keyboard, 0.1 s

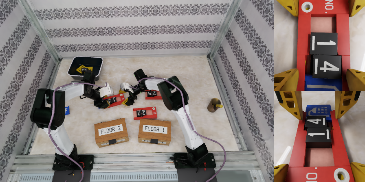R -119 878 539, -86 43 -26, -29 0 96, 70. L -208 862 514, 50 85 17, 30 1 -95, 55. Camera 893, -2 83 56, 100 3 0

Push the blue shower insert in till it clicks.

R> x11
